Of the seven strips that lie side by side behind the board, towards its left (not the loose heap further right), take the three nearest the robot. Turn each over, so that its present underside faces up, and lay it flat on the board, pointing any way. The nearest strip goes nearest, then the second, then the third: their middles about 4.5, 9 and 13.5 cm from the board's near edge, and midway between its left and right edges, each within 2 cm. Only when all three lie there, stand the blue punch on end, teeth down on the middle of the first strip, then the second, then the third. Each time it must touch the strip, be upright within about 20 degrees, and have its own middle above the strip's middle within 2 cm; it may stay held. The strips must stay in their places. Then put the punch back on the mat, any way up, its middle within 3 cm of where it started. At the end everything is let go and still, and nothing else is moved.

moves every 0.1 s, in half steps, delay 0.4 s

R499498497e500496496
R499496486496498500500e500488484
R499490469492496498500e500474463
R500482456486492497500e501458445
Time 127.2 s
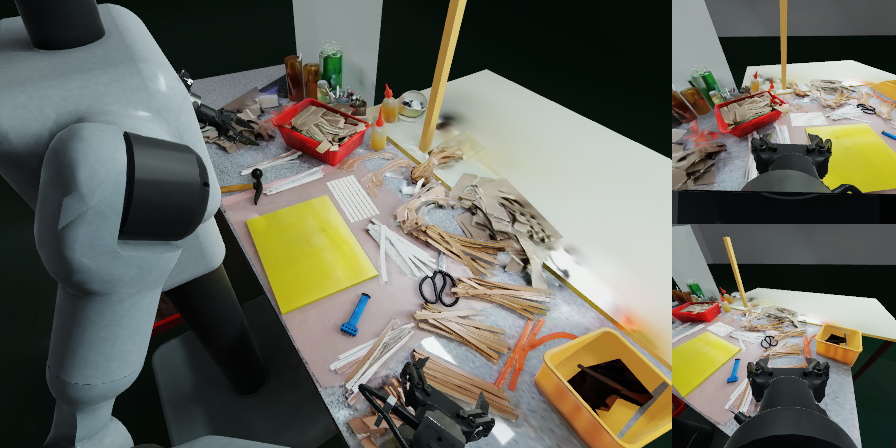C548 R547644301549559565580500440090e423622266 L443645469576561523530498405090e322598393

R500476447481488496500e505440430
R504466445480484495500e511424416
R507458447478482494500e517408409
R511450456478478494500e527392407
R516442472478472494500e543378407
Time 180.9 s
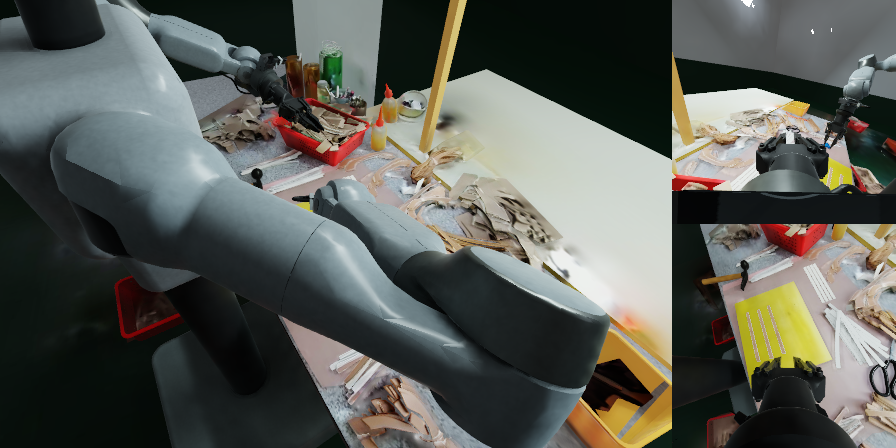C548 R495673378488594533599510507032e530561275 L491629453574532441444481419020e359564482

R541500468487516495500
R544506451480522498500
R533504466487516499500
R536516470485516498507e511466534
R533526461480522498507e515464550
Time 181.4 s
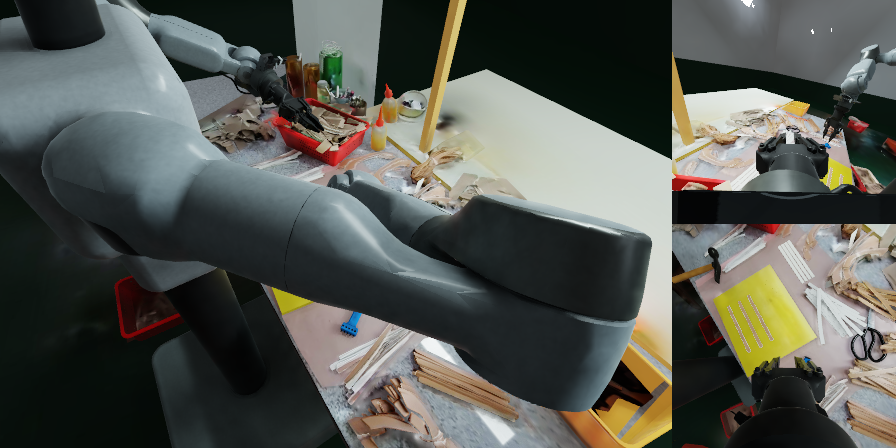C548 R503672368494598521599509490037e532549279 L491629453574532441444481419020e359564482

R534522469484514496505
R517526487489510499500
R508534493488514500500e517484572
R504538493488512500500e518478586
R507530492488506498500
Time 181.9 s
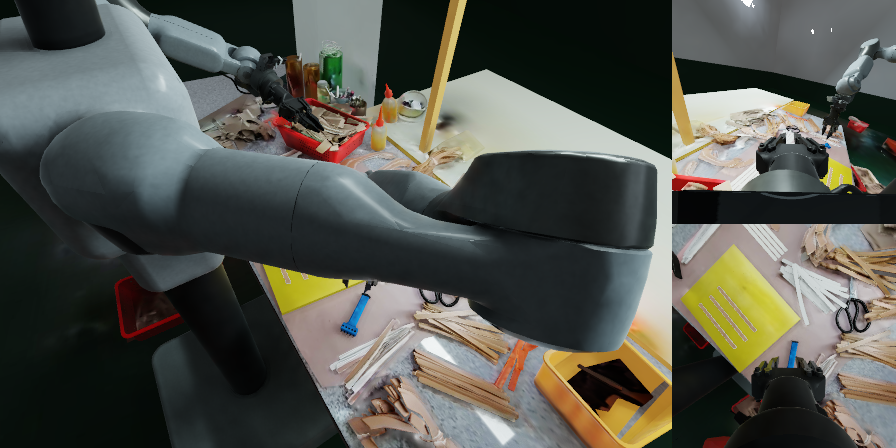C548 R511676359496600507596506472043e533543285 L491629453574532441444481419020e359564482

R505522496492506498500
R501520498494506499500
R499516497493506501500e504482558
R499514502496504500500e503474564
R505510498495502497500
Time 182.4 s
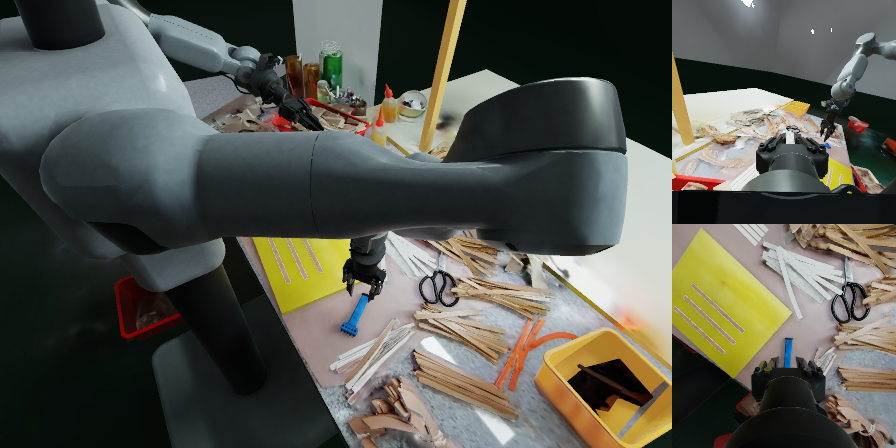C548 R513683357497600499592503461043e536540299 L491629453574532441444481419020e359564482

R503510499494504499500
R503512499496504500500
R500510500497502501500e499490538
R498506499e497488533
hold
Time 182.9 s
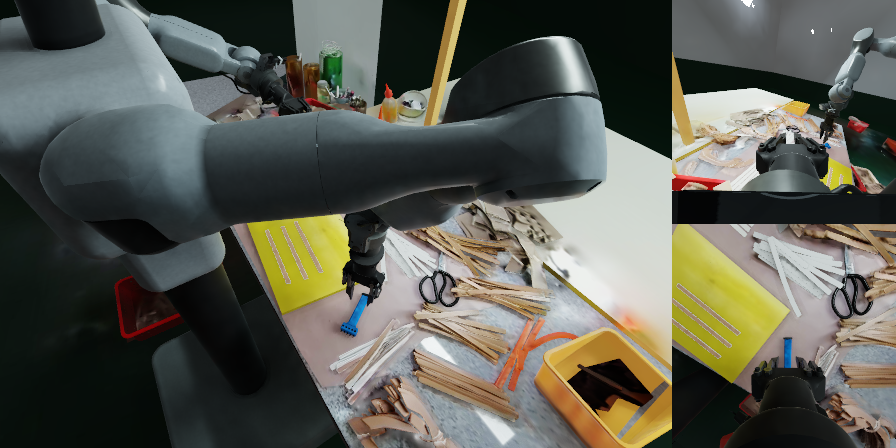C548 R513687357496600495590501457043e537538309 L491629453574532441444481419020e359564482

hold
hold
hold
R499514497
R498528492
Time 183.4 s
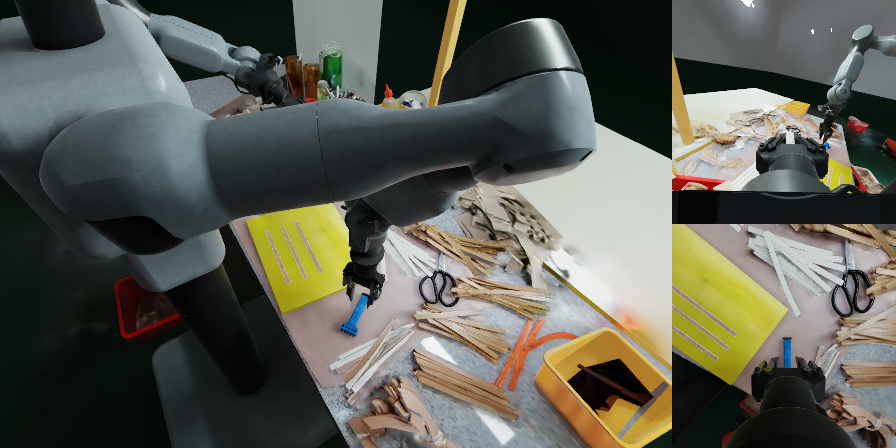C548 R513688356496600493589500455043e537538314 L491629453574532441444481419020e359564482

R494536490497502501495
R492534493497502501495e502518529
R497528498e500510528
R496520495
R498512496500500500461
R497506498500500500461
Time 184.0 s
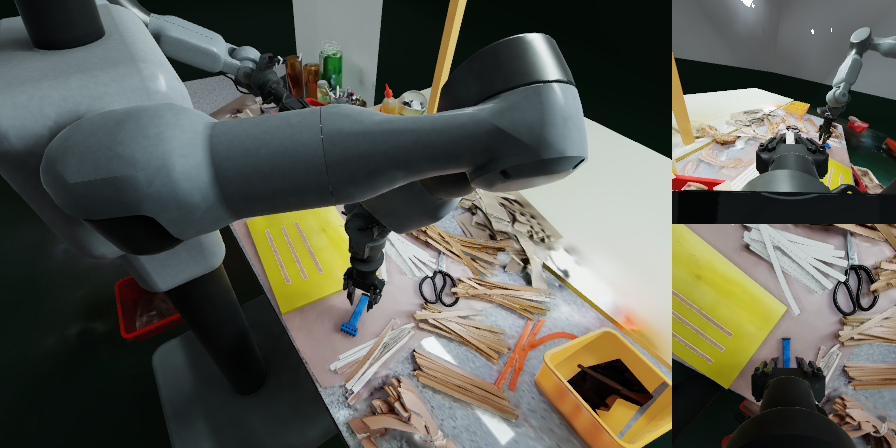C548 R513693356496600493589500454041e538540316 L491629453574532441444481419020e359564482

R497502498500500500472
R498502496499500502481
R498502496499500502481
R497502498500500500481
R497482498
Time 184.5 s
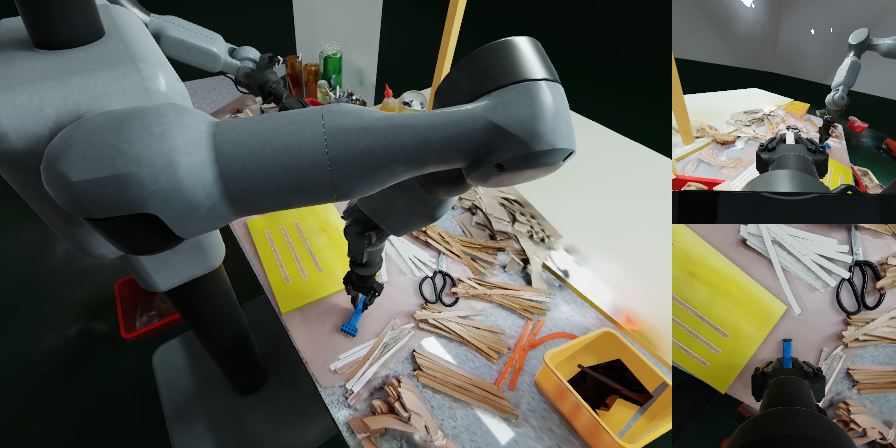C548 R513696356497600493589500454020e538542319 L491629453574532441444481419020e359564482

R498462496
R502468501
R507484504e495482504
R502496501e498490508
R502496501
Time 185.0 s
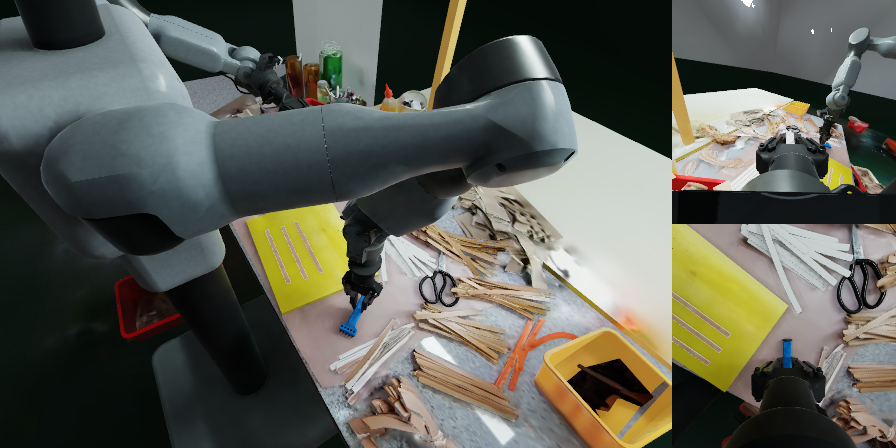C548 R512694355496600492589500454020e538541319 L491629453574532441444481419020e359564482

R501498503
R501498503
hold
hold
hold
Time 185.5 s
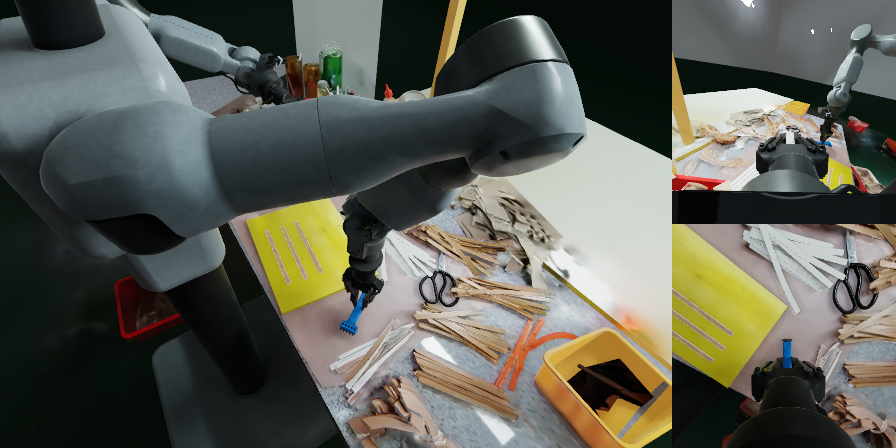C548 R513691355496600493589500454020e537537316 L491629453574532441444481419020e359564482

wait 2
R499468502509496500490
R501438503519494499490
R497422505530492496490
R491422508534490496490
R469432519536490497490
R459444532537492496490
R444460537538490498490
R439472539535490499490
R459488520521494500490
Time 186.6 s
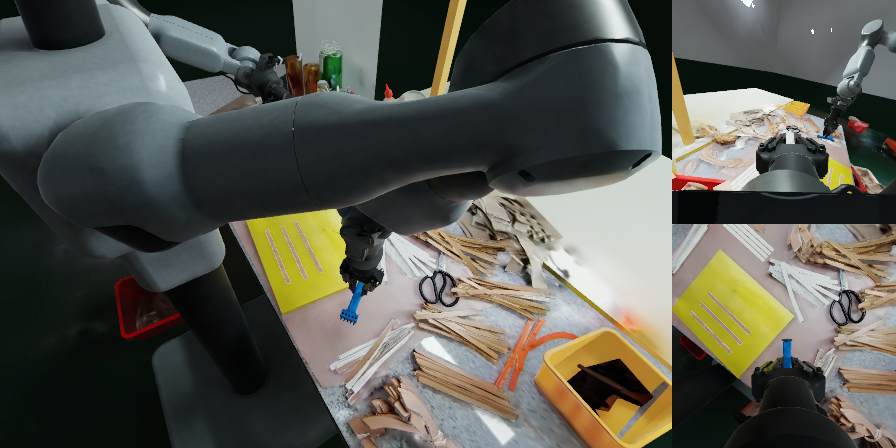C548 R511677358499599514593506463020e533528299 L491629453574532441444481419020e359564482

R456494521521494500490
R450492536529490498490
R452496519520494502490
R453500517520494502490
R450496536529490498490
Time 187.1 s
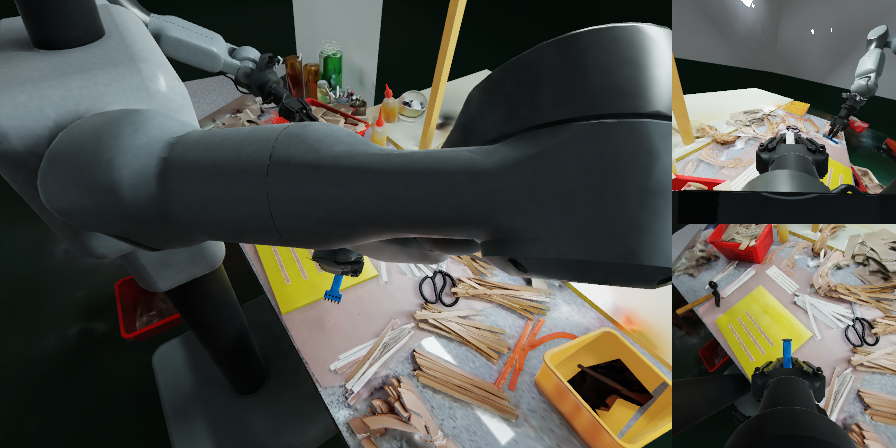C548 R501668367499591541596512475020e530529284 L491629453574532441444481419020e359564482

R455502518518494501490
R452504516518494501490
R447498537529490498490
R457506519518494501490
R457508519519494499490
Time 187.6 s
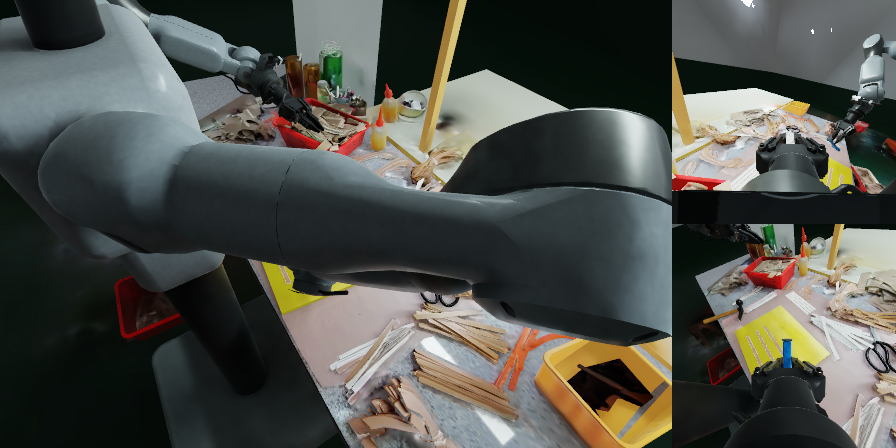C548 R490666376497580560598515486020e531538282 L491629453574532441444481419020e359564482

R449498538531490497490
R453506522520492502490
R454512520518492501490
R449502538529490498490
R457508524519492499490e498566508
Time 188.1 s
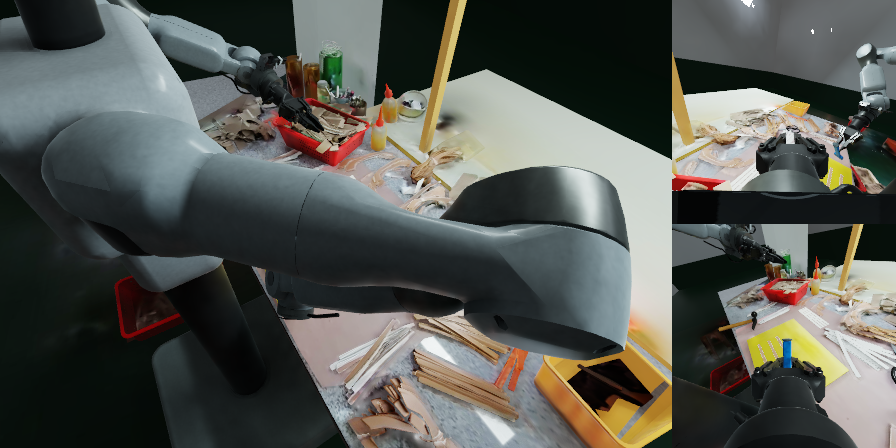C548 R480664384494565576599514496020e534550284 L491629453574532441444481419020e359564482

R453510522519492499490e491572504
R449502538531492499490
R459510523521494500490
R459520520519492499490
R461516528526490499490e476580502
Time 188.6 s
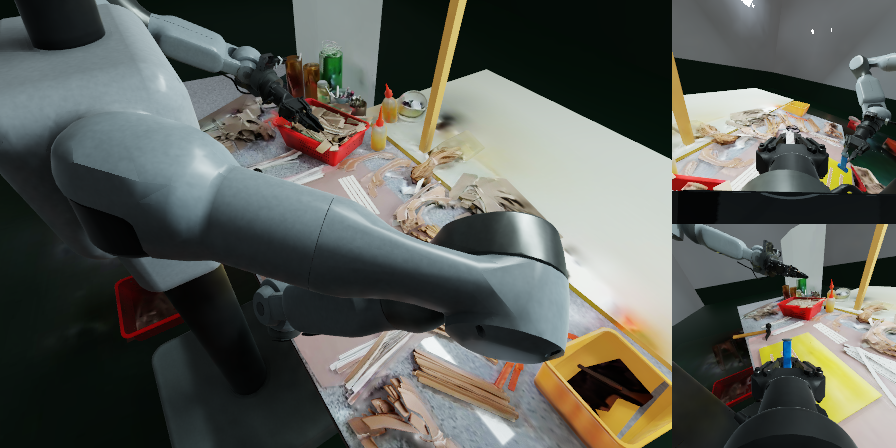C548 R469665391488548587599512507020e535566290 L491629453574532441444481419020e359564482

R466520520519492499490e474568490
R482528508521494500490
R490528506526492499490
R495536502520494497490e471556490
R495528502519494499490e468552480
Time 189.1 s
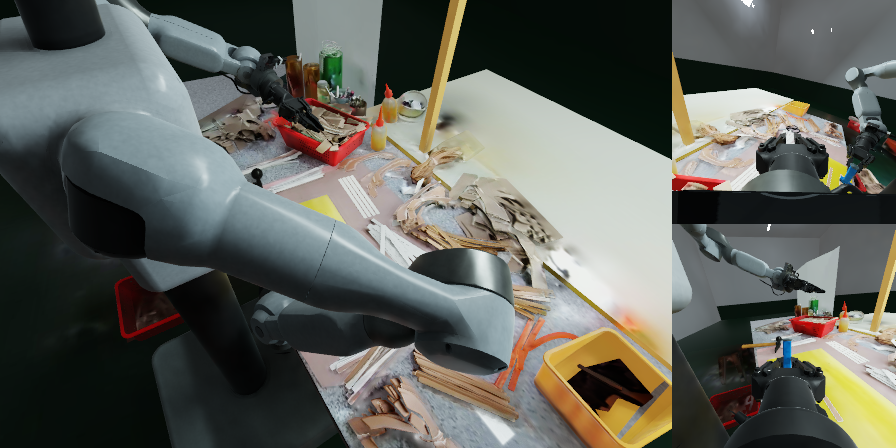C548 R459667398481529594598507518020e531583293 L491629453574532441444481419020e359564482

R498522499519494499490
R502522497511498497490
R507516495
R501512494e473518459
R501510494e473516462
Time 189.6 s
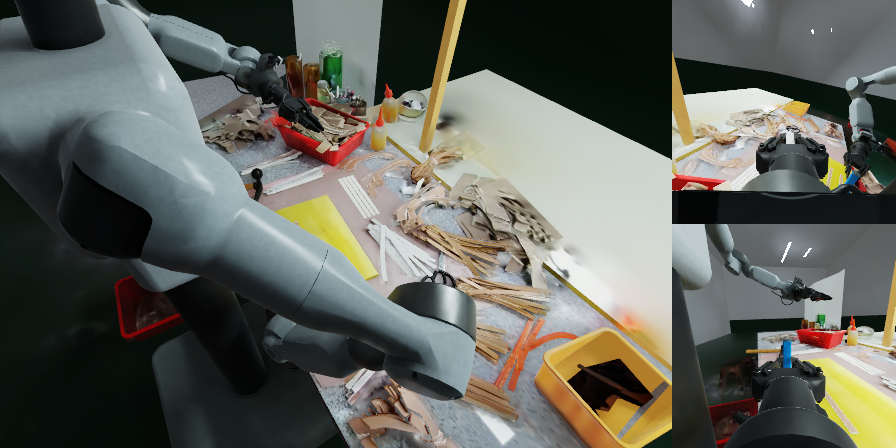C548 R457671400474510596597501526020e525595290 L491629453574532441444481419020e359564482

R507512492
R503512490
R500508491e478510474
R501508494e477510471
R501508494
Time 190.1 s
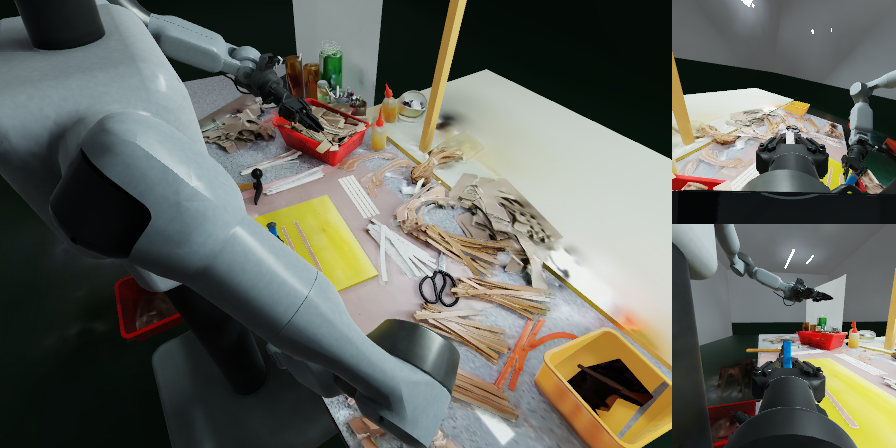C548 R457675399474507596597500526020e518601281 L491629453574532441444481419020e359564482

R501508494
R501508494
R500508496
R500508496
R500506496
